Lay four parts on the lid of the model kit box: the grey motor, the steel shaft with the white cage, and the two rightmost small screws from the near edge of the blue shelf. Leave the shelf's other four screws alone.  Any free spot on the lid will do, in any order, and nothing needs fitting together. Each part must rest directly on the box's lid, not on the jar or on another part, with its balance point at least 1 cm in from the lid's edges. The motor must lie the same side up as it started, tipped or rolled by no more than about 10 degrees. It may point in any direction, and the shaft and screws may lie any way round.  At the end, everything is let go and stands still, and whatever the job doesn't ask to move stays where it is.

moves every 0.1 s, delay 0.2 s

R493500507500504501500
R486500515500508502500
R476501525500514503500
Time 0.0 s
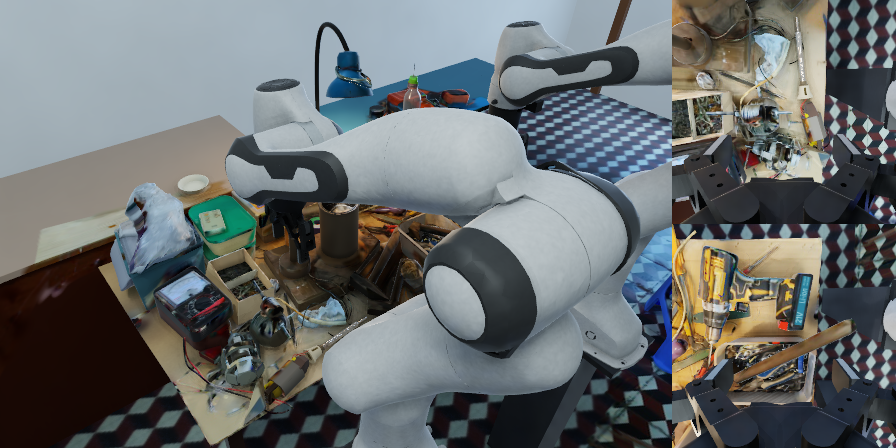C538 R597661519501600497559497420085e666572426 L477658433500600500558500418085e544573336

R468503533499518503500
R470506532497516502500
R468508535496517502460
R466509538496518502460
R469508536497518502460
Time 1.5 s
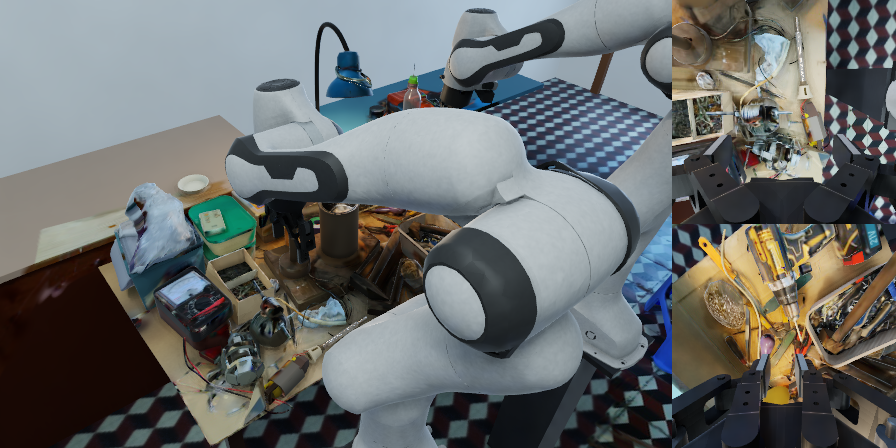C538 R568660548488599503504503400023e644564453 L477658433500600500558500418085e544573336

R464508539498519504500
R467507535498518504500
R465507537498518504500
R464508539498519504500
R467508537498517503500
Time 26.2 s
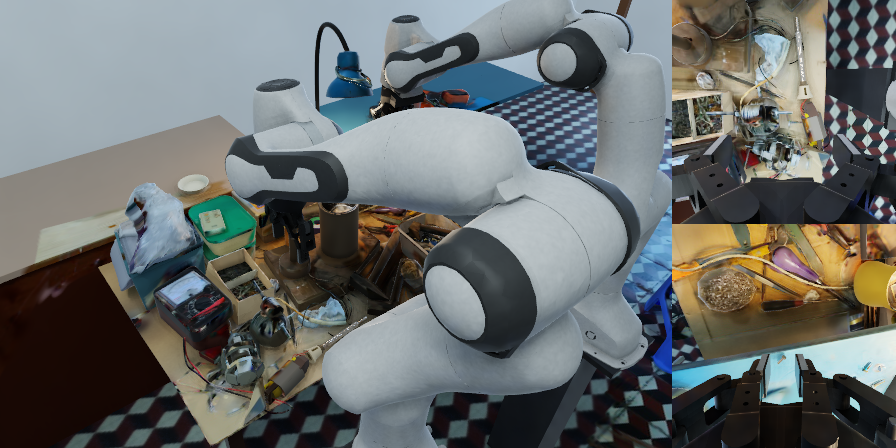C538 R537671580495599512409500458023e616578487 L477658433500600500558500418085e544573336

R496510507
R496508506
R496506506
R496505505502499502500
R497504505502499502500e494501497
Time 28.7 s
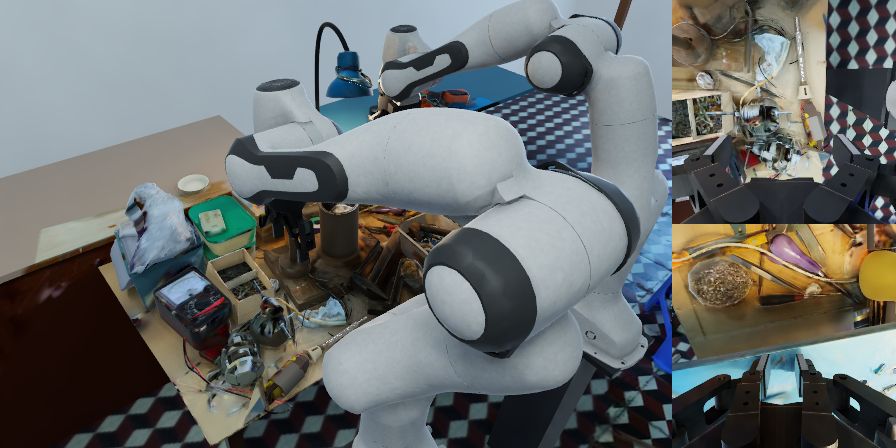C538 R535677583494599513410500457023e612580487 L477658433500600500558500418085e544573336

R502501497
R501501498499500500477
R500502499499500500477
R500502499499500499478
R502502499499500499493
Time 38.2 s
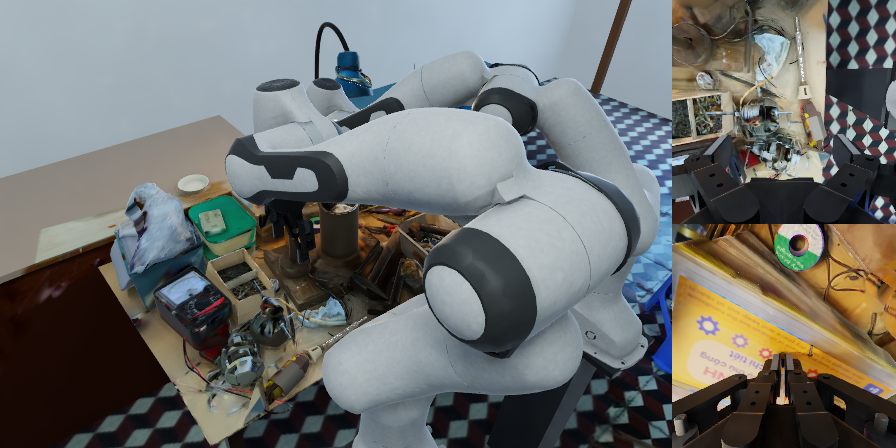C538 R465695548468594512470502405004e584604486 L477658433500600500558500418085e544573336

R499502501
R499500498
R499499496
R499498496
R500499497
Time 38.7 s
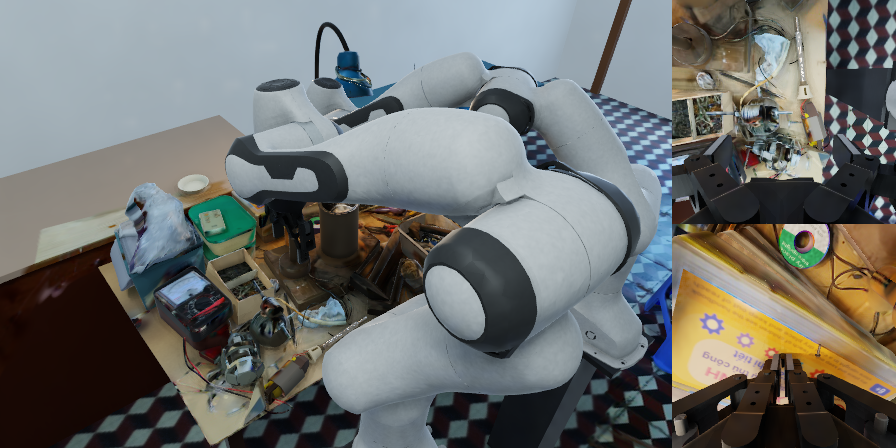C538 R465696550467594509471499404004e584605489 L477658433500600500558500418085e544573336

R501499499
R502499499
R502499499
R502499499
R502499499
R502499500
R502499500
R502499500
R502499500
R502499501
R502499500
R502499500
R502499500
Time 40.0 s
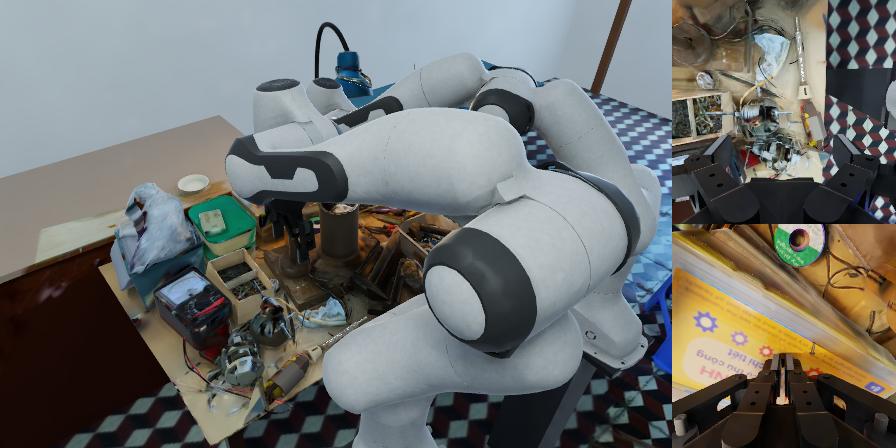C538 R464696549467594509472499404004e584605488 L477658433500600500558500418085e544573336

R502499499
R502499499500500499519
R502500499500500499519
R501500499500500499519
R501500499500500500508
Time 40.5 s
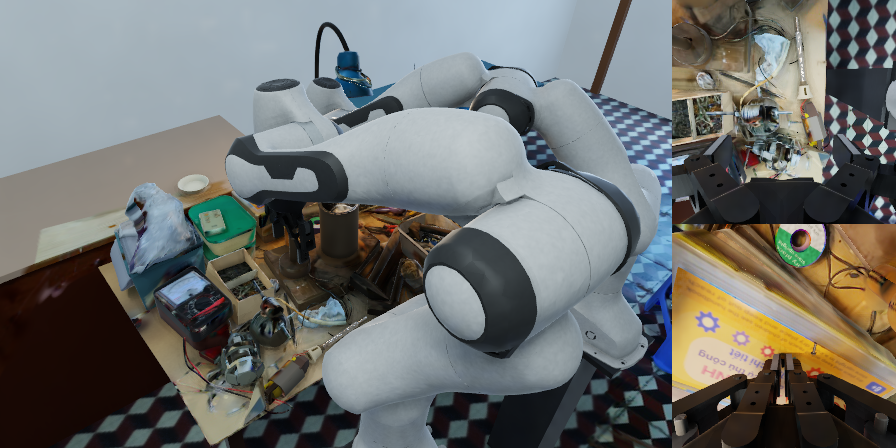C538 R464696549467594509472499404009e584605488 L477658433500600500558500418085e544573336

R501498500
R502497500
R504492499
R505488499
R512477497
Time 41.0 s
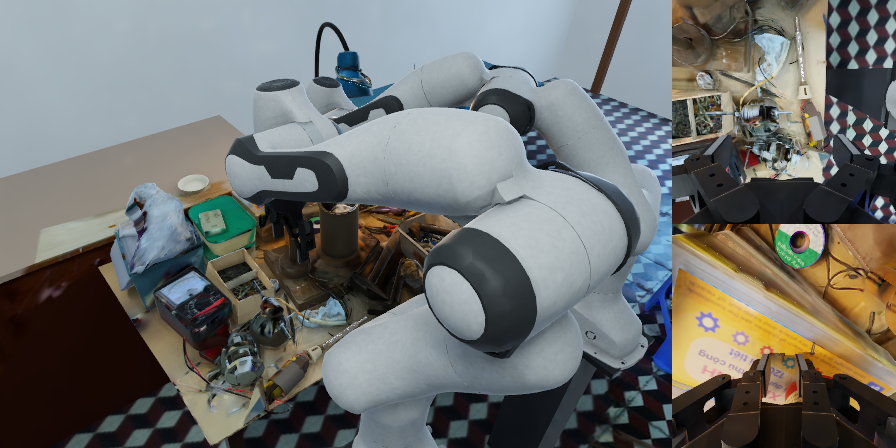C538 R465695549467594509472499404023e585604488 L477658433500600500558500418085e544573336

R518467494
R522460492
R531461488
R538465484
R543472482
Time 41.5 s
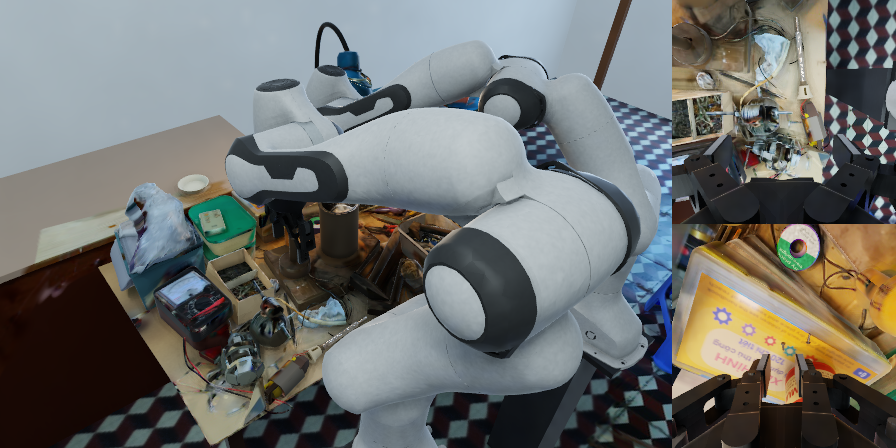C538 R468686548467594510471500404023e589598486 L477658433500600500558500418085e544573336

R547478481
R548481481
R547482481
R547482483
R547482484
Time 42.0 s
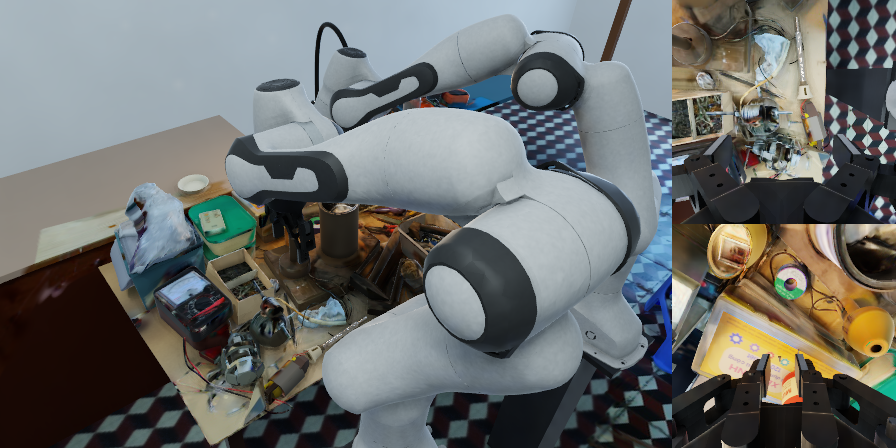C538 R482675542469595508471499404023e600584480 L477658433500600500558500418085e544573336

R547482485
R547483488502498501500 L500500500500500500460
R547484490501497499500 L500500500500500500460
R547484491501496499500 L500500500500500500460
R547485493501496498500 L500500500500500500460
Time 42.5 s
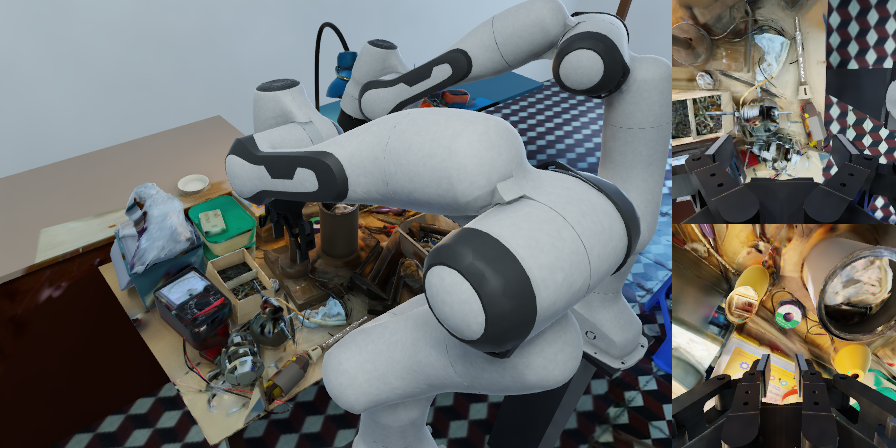C538 R498670537470595508471498404023e613574473 L477658433500600500558500418083e544573336

R549486495500496497500 L500500500500500500472
R549486495500496497500 L500500500500500500484
R549485496500496497500
R548485497500496497500
R548485496500496497500
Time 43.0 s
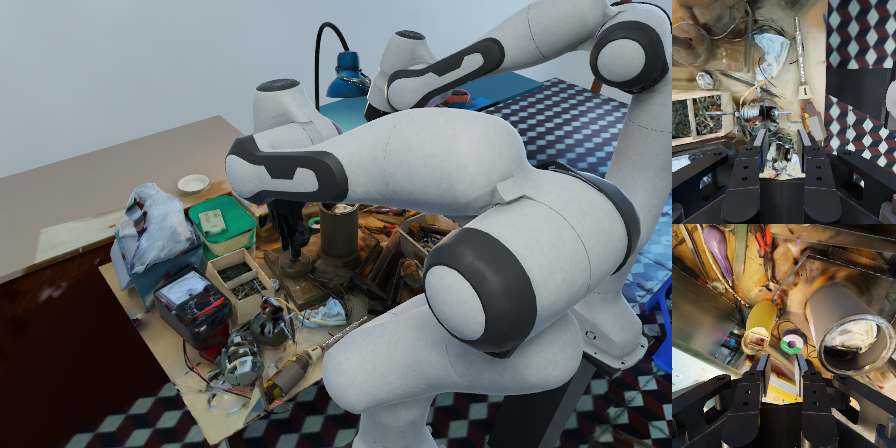C538 R518665535473596506474499403023e627568466 L477658433500600500558500418026e544573336

R548485497500496497500
R548485497500496497500
R548485498501496497500
R546485499501496497500
R542486499502496497500
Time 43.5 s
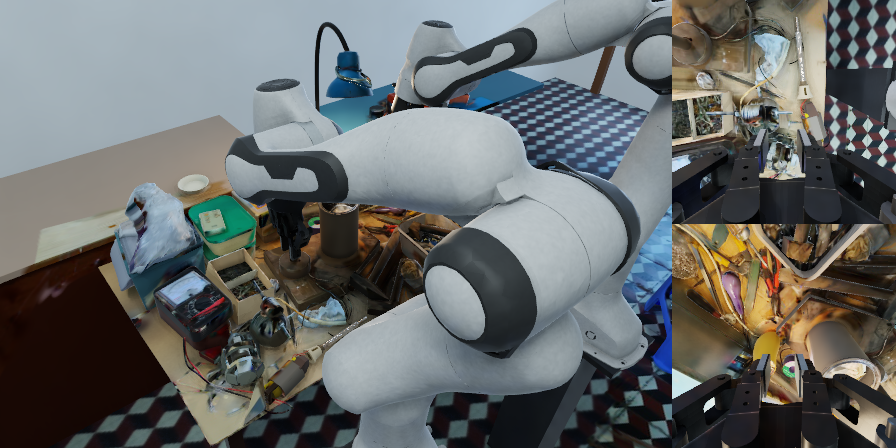C538 R534661534477597503477498403023e637565461 L477658433500600500558500418026e544573336

R537487501502496497500
R531489502503496497500
R524491504503497497500
R520493506504497497500
R517493507504498497500
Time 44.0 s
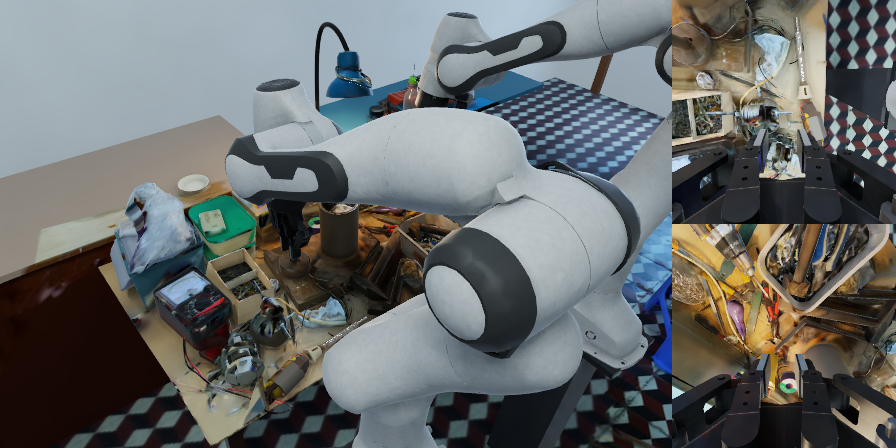C538 R549657531479598500480496402023e648564454 L477658433500600500558500418026e544573336

R515494508504498497500
R515493508504498497500
R514493508504498497500
R515493508504498497500
R515493508505498497500
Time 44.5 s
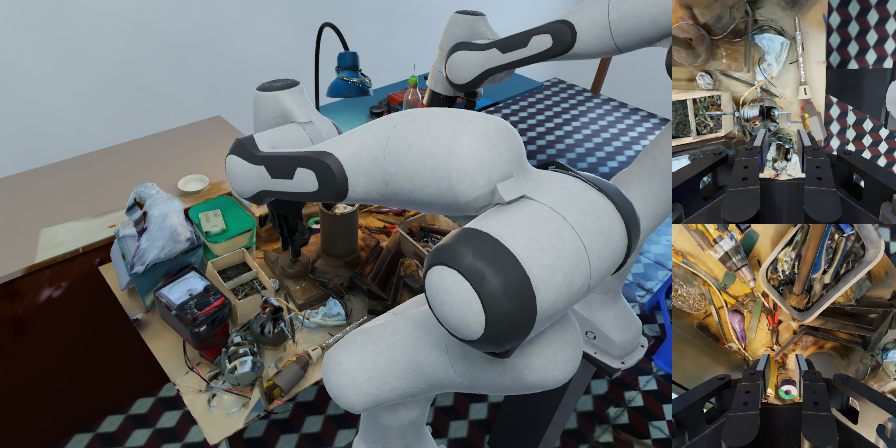C538 R554656531481598499481495402023e651565452 L477658433500600500558500418026e544573336

R512493508505498497500
R509494508505498498500
R506494508504498498500
R505495509504498498500
R505495510504498498500
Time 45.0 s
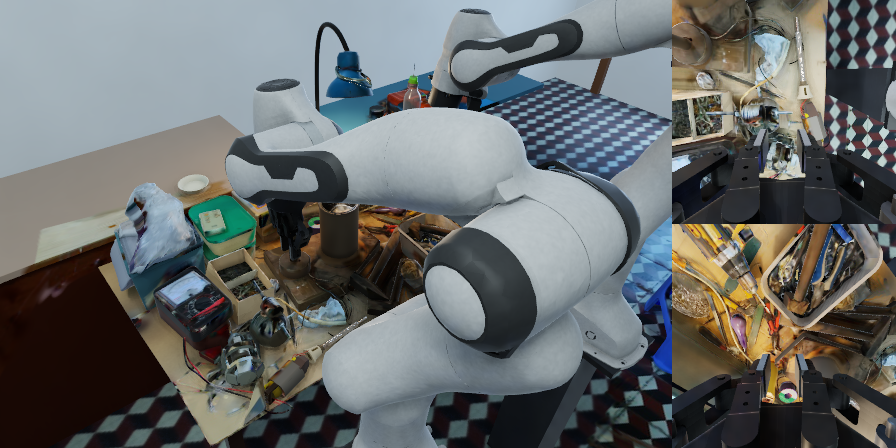C538 R557655530481598499482496402023e653565451 L477658433500600500558500418026e544573336

R504495510504499498500
R503495509504499498500
R501496506503499499500
R498496503
R497498502
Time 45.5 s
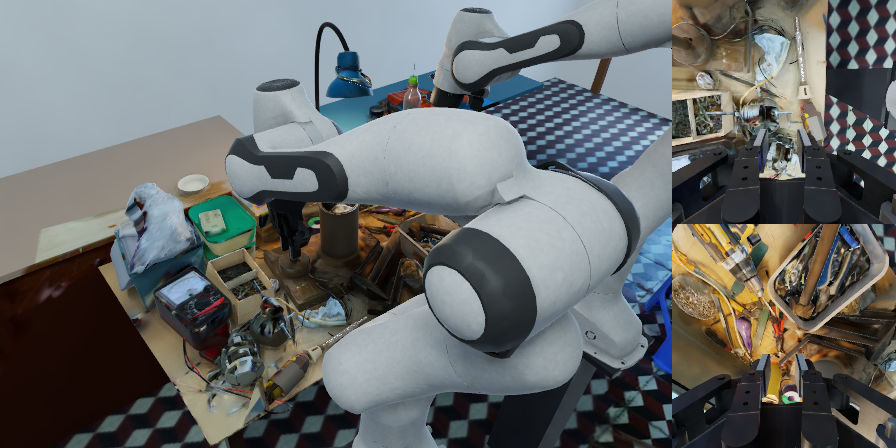C538 R559655532483598501483498401023e653565450 L477658433500600500558500418026e544573336

R497499501
R498500501
R499501501
R499501501
R499501501
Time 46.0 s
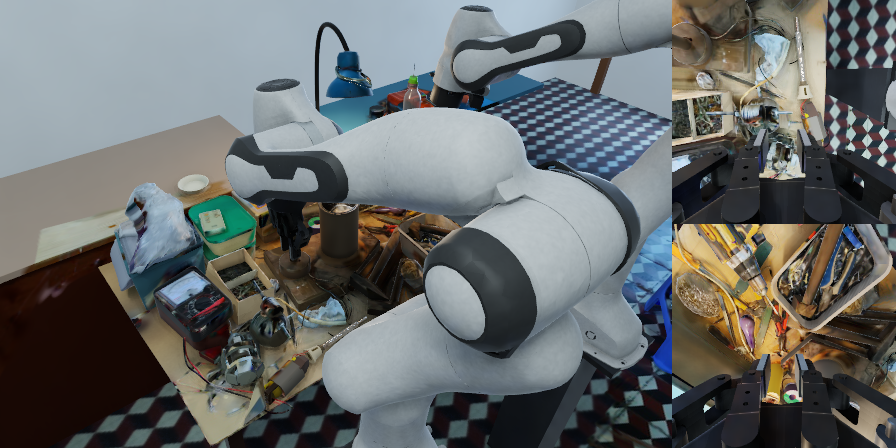C538 R558654533483598503484500401023e653565450 L477658433500600500558500418026e544573336

R499501501
R499501501
R499501501
R499501501
R499501501
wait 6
Le500500500
L500501500500498500500e499500501
L500502501500496500500e499499501
L501504502500494500500e498499502
L501506503500491499500e497498503
L502508504500488499500e496497505
L502510506500486499500e494496506
L502512508500484499500e492495508
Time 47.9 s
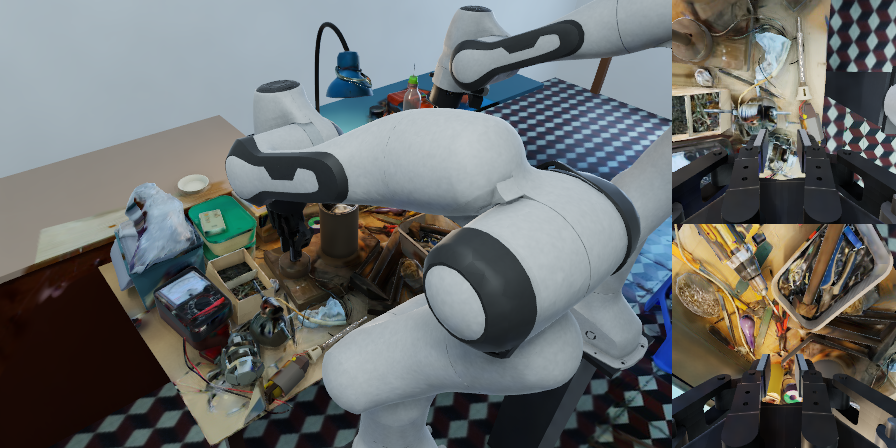C538 R558654533483599503484500401023e653565450 L477659433500600500562500422026e544573336

L502514511500482499500e491494510
L503516513500480499500e489493512
L503518513500478499500e488492513
L504519514500476499500e488492514
L504520514500474498500e487492515
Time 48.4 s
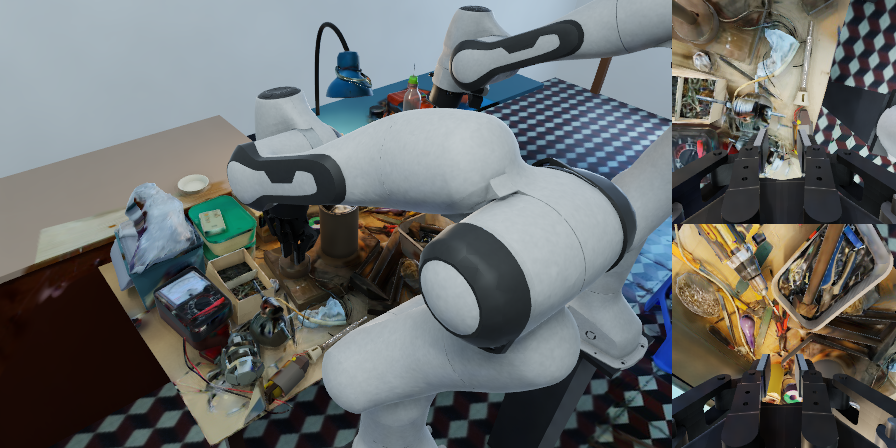C538 R558654533483599503484500401023e653565450 L478662433501600499577498437026e543572337

L505521514499473498500e487492516
L506521514499471498500e487492516
L506522514499470498500e487492517
L507523514499469498500e487492517
L507524513499468499500e487492517
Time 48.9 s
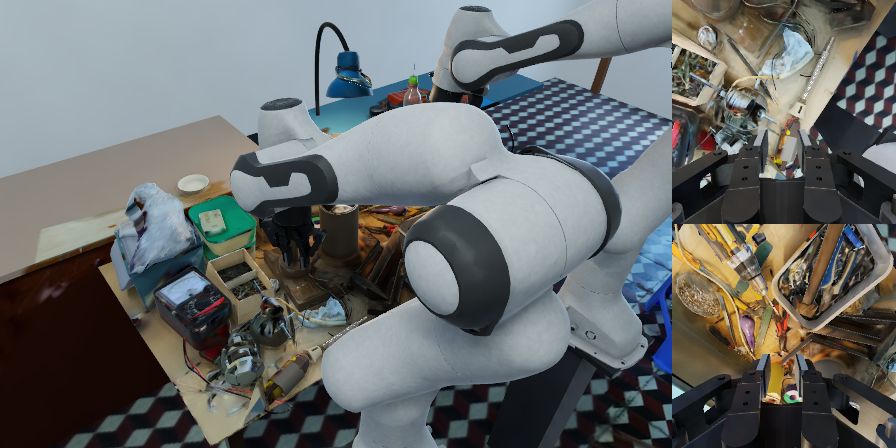C538 R558654533483599503484500401023e653565450 L479669435503600497594497466026e540570340

L508525512499467499500e487493517
L508525512499466499500e487493518
L509525511498465499500e487493519
L509526511498464499500e487493520
L509526511498464499500e486493521
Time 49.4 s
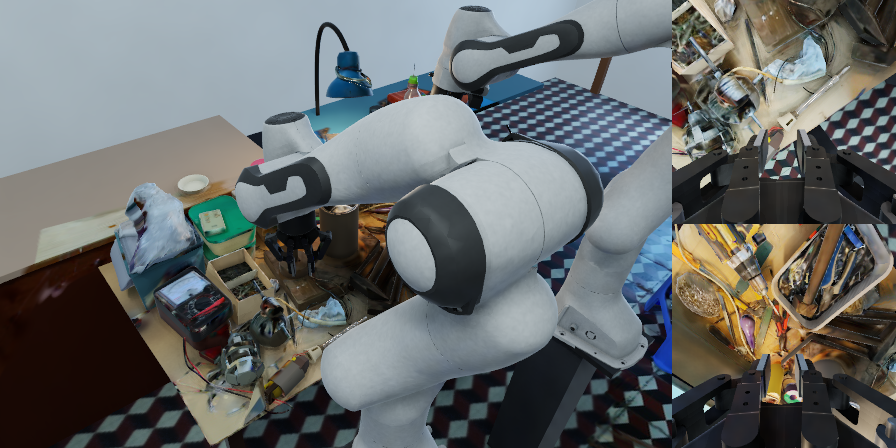C538 R558654533483599503484500401023e653565450 L481676437505600496600496506026e537568345

L509527510498463499500e486493521
L510527509497463499500e486494522
L510527509497463500500e486494522
L510527508497463500500e486495522
L510527508497463500500e487495522
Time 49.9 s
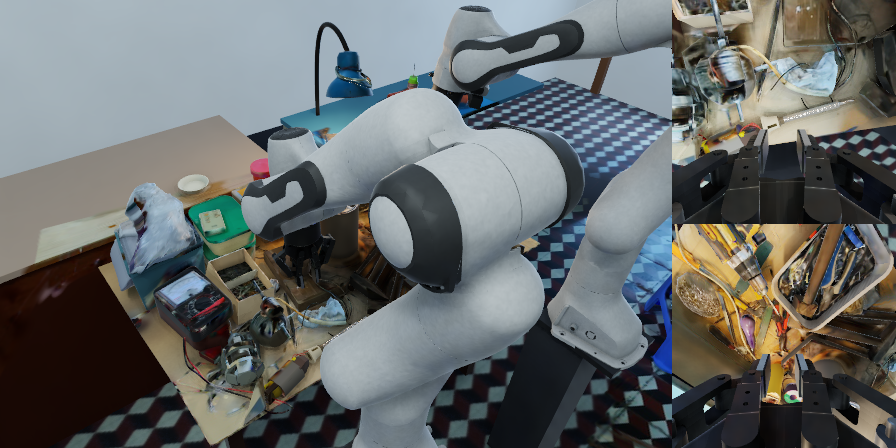C538 R558654533483599503484500401023e653565450 L484685438507600494586497551026e533567349

L510526507497463500500e487495522
L510526506496463501500e488496522
L510526505496463501500e488496522
L511526505496463501500e488497522
L511525504496464501500e489497522
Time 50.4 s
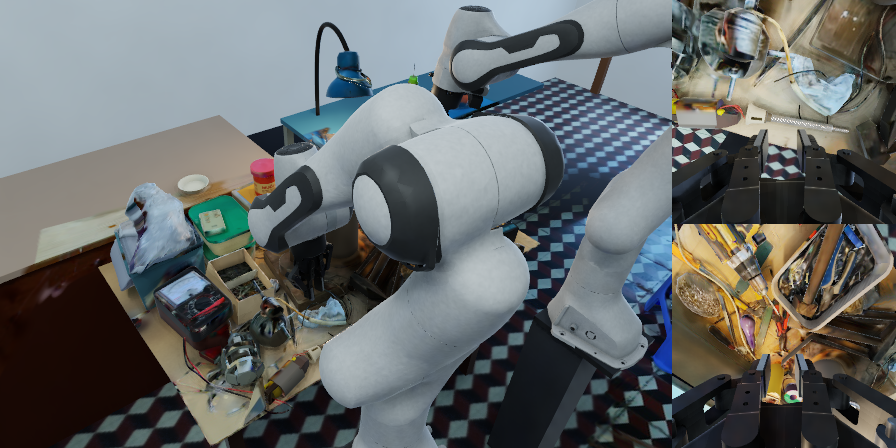C538 R558654533483599503484500401023e653565450 L487692438508599493558501582026e530565354

L511525504497465501500e489498522
L510524503497466502500e490498522
L510523503497466502500e490498521
L510523502496467502500e490499521
L510522502496469502500e490499521
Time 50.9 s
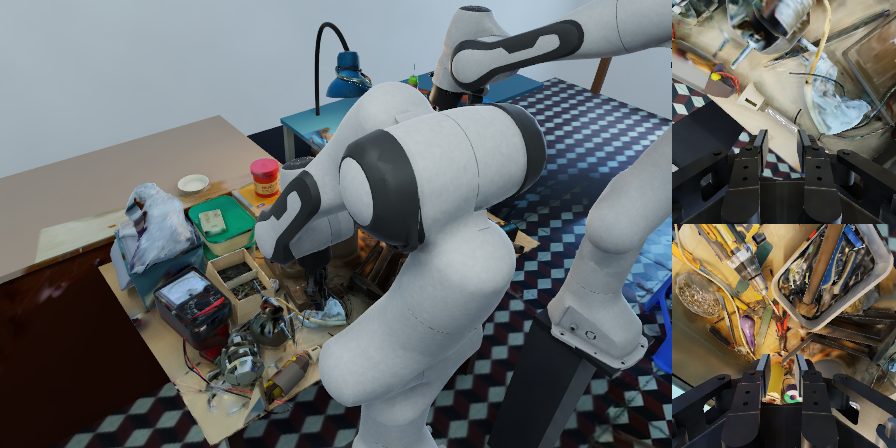C538 R558654533483599503484500401023e653565450 L491701437510599490512508599026e527565360

L510521502496470502500e491499521
L509520502497471502500e491500520
L508519502497473502500e492500519
L508518501497474502500e492500519
L508517501498476502500e493500518
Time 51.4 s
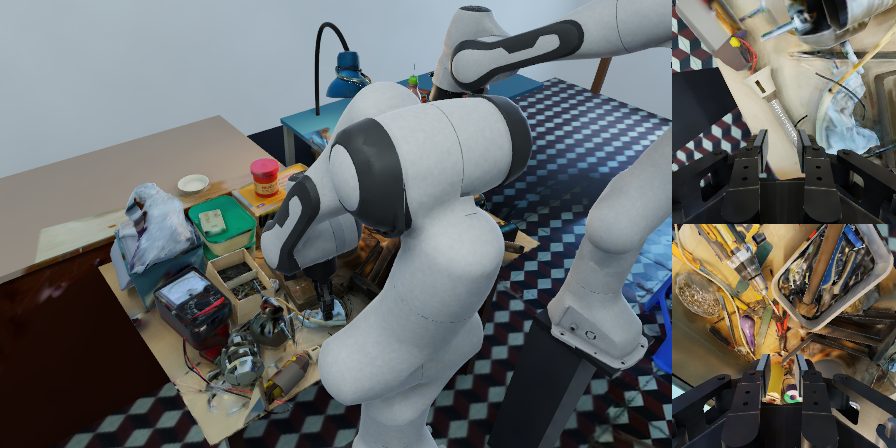C538 R558654533483599503484500401023e653565450 L494707436511599488474514595026e524564365

L508516502498478502500e493501517
L507515502498480502500e494501516
L507514502498482502500e494501516
L506513502499484502500e494501515
L505512503499486501500e495501514
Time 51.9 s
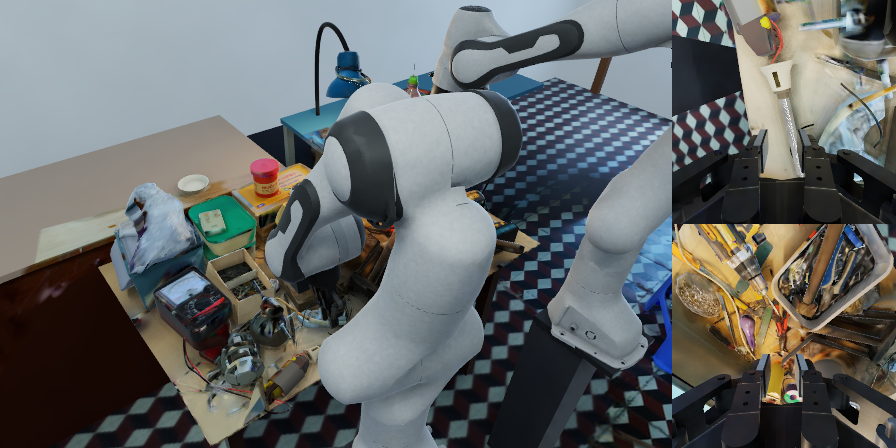C538 R558654533483599503484500401023e653565450 L496711434511598487448517584026e523564369

L505510503499488501500e496501512
L504509503500490501500e496501511
L503507504500493501500e497501510
L503506505501495500500e497501508
L503505505501497500500
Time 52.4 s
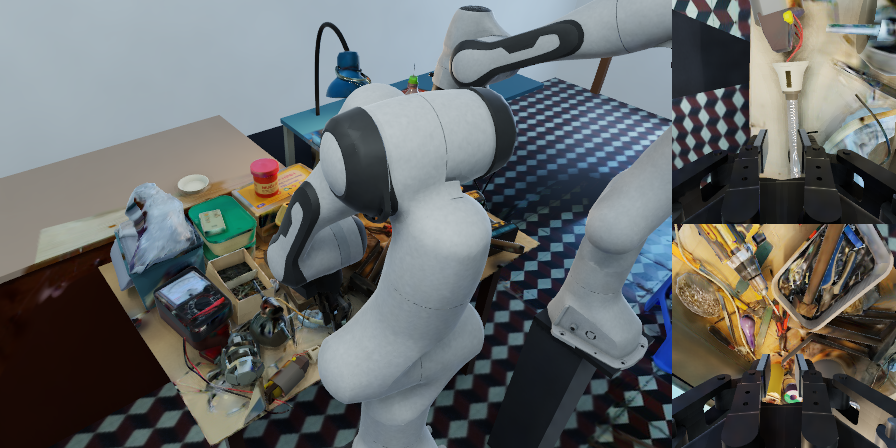C538 R558654533483599503484500401023e653565450 L497714433512598486436518575026e522564371

L502505505
L502505505
L502505504
L502504503
L501502502
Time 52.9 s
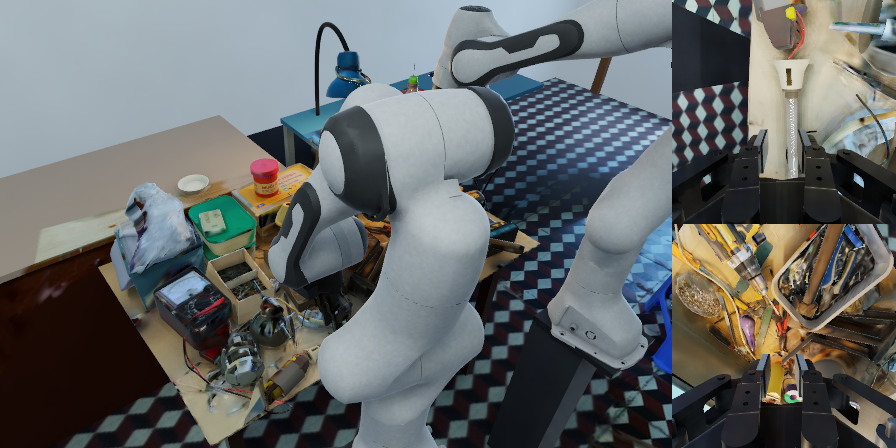C538 R558654533483599503484500401023e653565450 L497714434512598487434518573026e521565372

hold
L499499501
L499498501
L499498501
L499498501
L499498501
L499498501
L499498501
L499498501
hold
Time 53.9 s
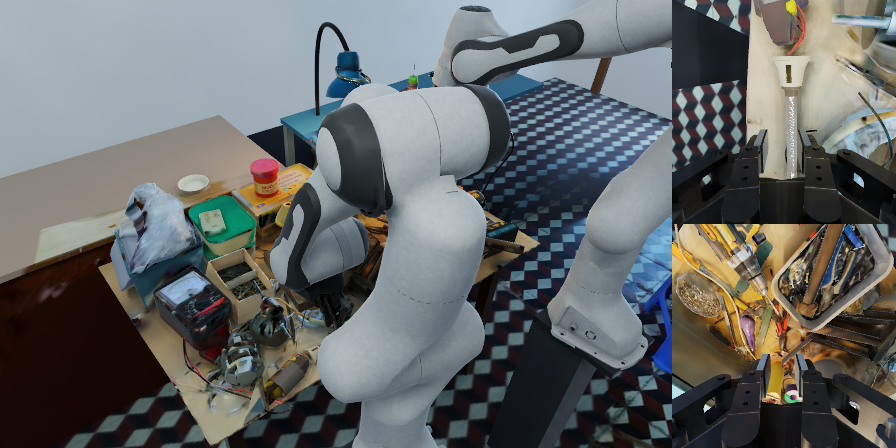C538 R558654533483599503484500401023e653565450 L498715434512598487434518573026e521565373

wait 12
L499506499
L498512499
L497518498
L497524498
L497528498
L498530498
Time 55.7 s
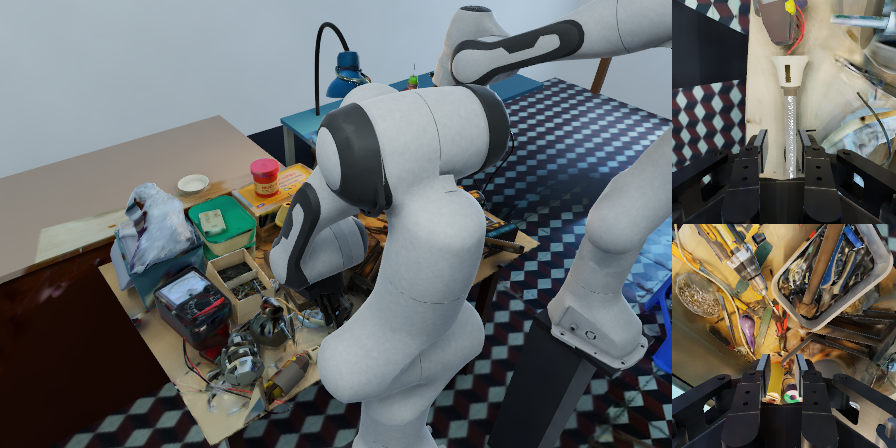C538 R558654533483599503484500401023e653565450 L498715434512598487434518573026e521565374

L498526498
L498523499
L498520500
L498517502
L498516502
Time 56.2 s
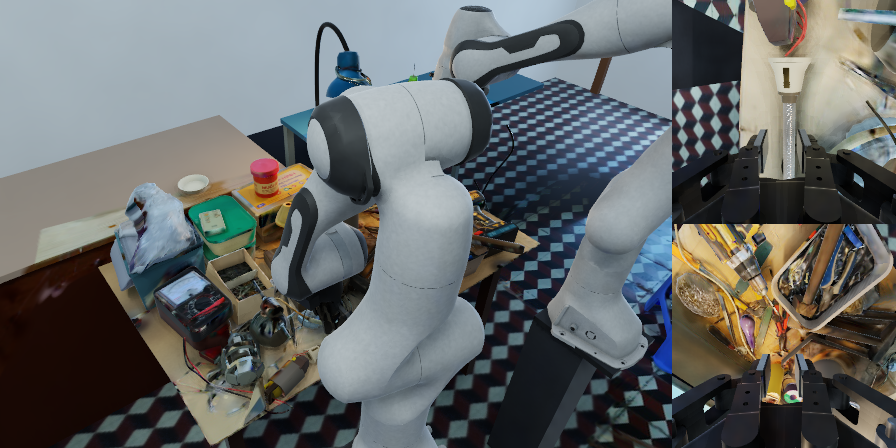C538 R558654533483599503484500401023e653565450 L497722434512598487433518572026e518566381

L498516502
L499515503
L499515503
L499514503
L499514503
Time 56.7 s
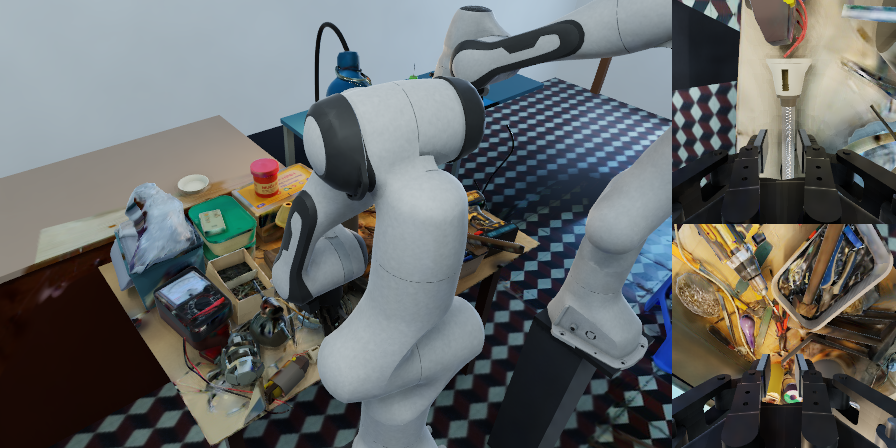C538 R558654533483599503484500401023e653565450 L497724433512598487433518572026e517566384

L499513503
L499512503
L499511504
L499510504
L500509503
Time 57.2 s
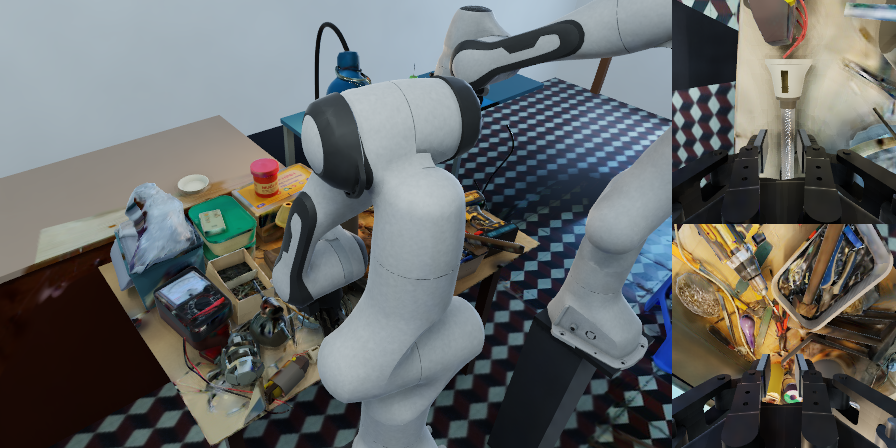C538 R558654533483599503484500401023e653565450 L497725433512598487433518572026e516567385

L501507502
L501504502
hold
L501498501
L500497500
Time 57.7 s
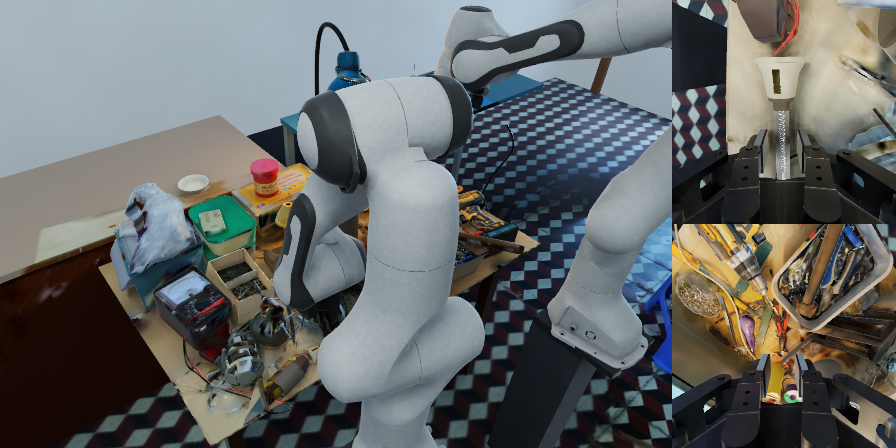C538 R558654533483599503484500401023e653565450 L497728434512598487434518573026e514568389

L500497499
L500497499
L500497499
L500497499
L500497499
L500497499
L500497499
L500497499
L500498498
L501498497
L501499497
L501500496
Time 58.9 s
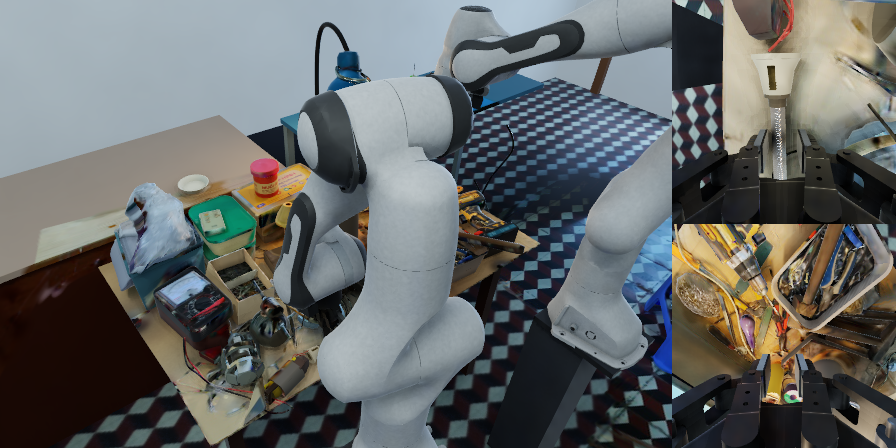C538 R558654533483598503484500401023e653565450 L497728435512599488434517573026e515568389

L501500497
L501500498
hold
hold
hold
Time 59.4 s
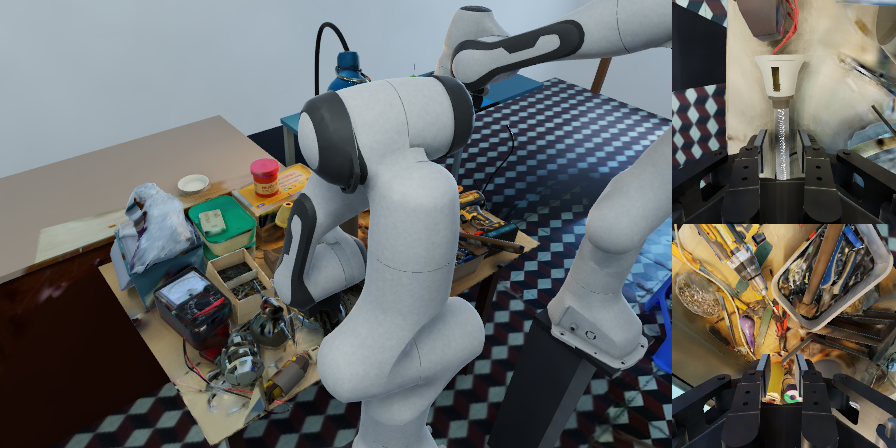C538 R558654533483598503484500401023e653565450 L497728434512598487434517573026e515568389

L500500500500499500474
L500499500500499500474
L500500500500499500476
L500500500500500500488
L500500500500500500488
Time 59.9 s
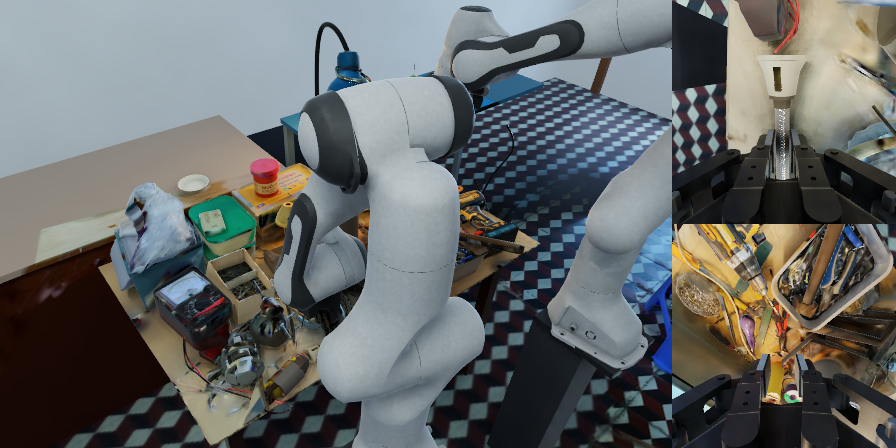C538 R558654533483598503484500401023e653565450 L497727434512598488434517573012e515568388

L499500500500500500488
L501498501
L502495502
L503489504
L505483506
L506462508
L506444509
L504435512501505502490
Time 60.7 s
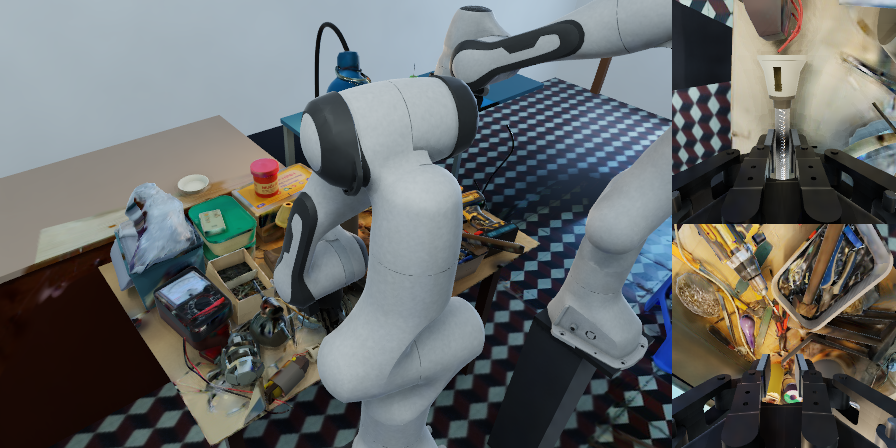C538 R558654533483598503484500401023e653565450 L498725434513598487434519573012e516567385

L501432515502510502490
L498442517503516503490
L496455518503521502490
L494466519502525502490
L492474520501527501490
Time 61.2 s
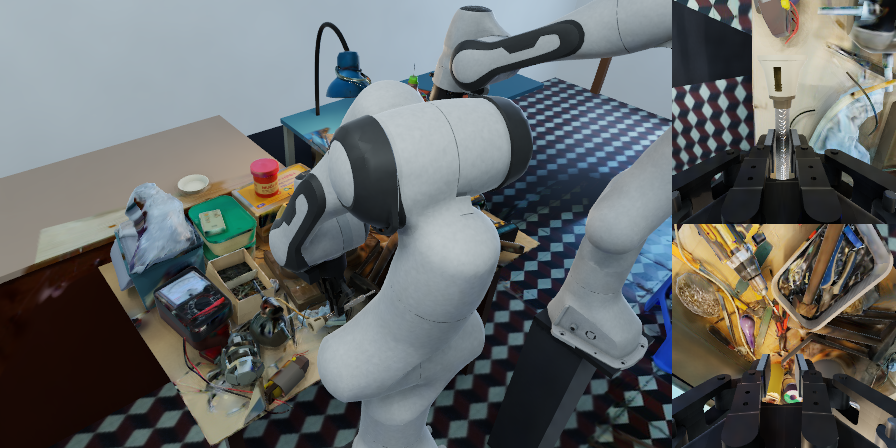C538 R558654533483598503484500401023e653565450 L499706437514598487439519577012e524564365

L491476521501528501490
L490476522501528501490
L490475522501528501490
L489473521501528501490
L489472521501528501490
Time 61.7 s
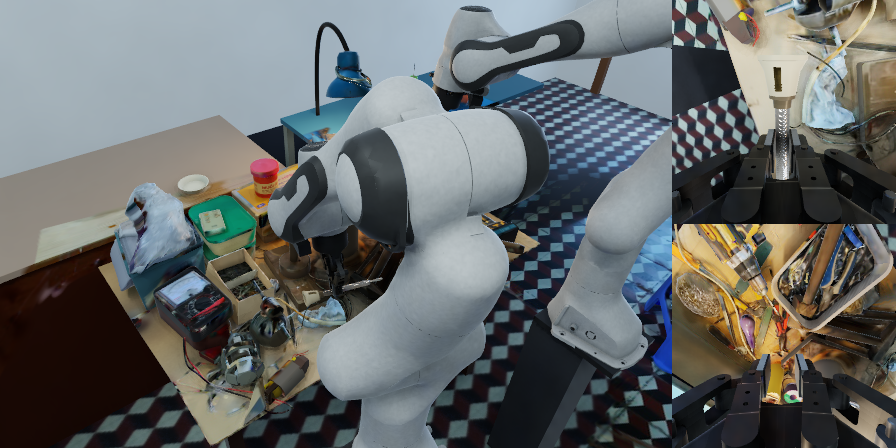C538 R558654533483598503484500401023e653565450 L499694443510599488468515594012e526565359

L489472521501528501490
L489472521501528501490
L489472521501528501490
L489472521501528501490
L488472521501527501490
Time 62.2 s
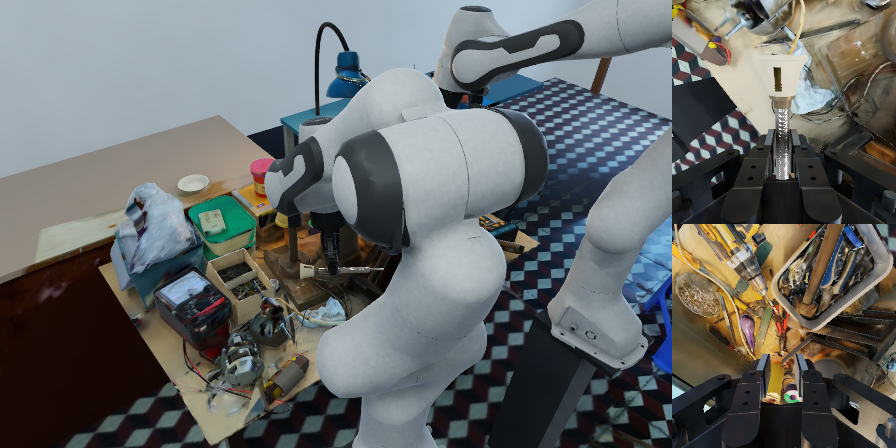C538 R558654533483598503484500401023e653565450 L497685450508599488501512599012e526565358

L488472521501527502490
L488473521501527502490
L488473521501527502490
L488474521501526502490
L488478519501523502490
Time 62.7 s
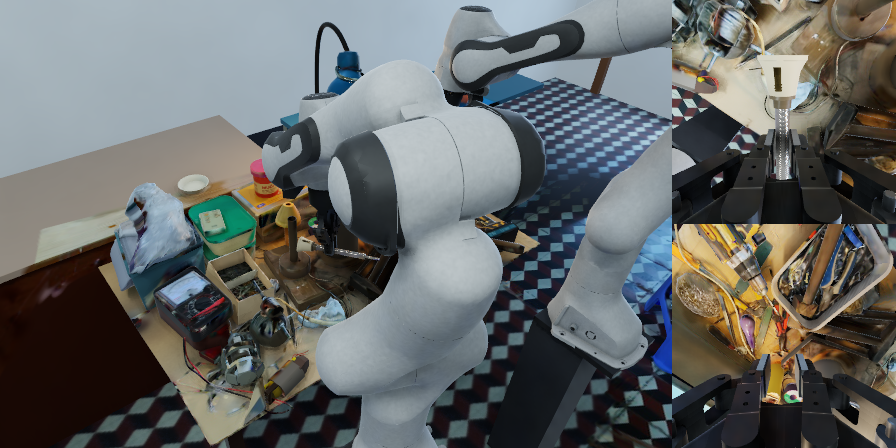C538 R558654533483598503484500401023e653565450 L496676455506599489530509595012e525565358

L489481517501520502490
L490488512500513502490
L491494508499508503490
L491498506498505503490
L492499505498503503490
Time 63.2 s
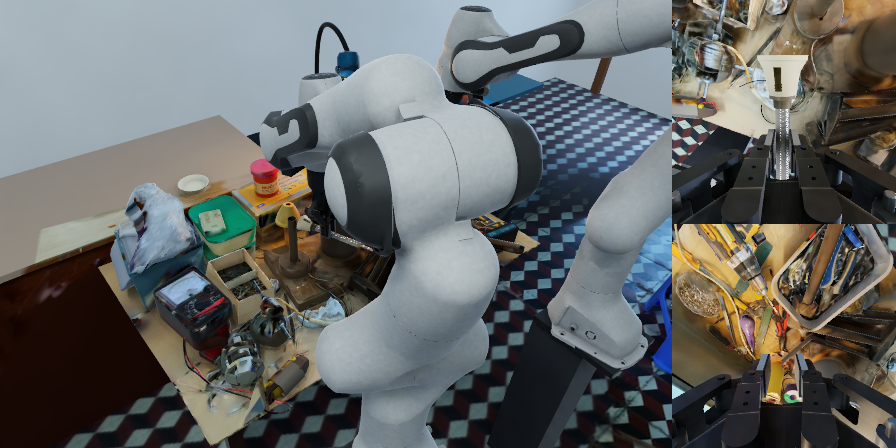C538 R558654533483598503484500401023e653565450 L494668460504600491554505584012e524565357

L492499505499503503490
L491499506499502503490
L493499506499502502490
L495501505
L497502504
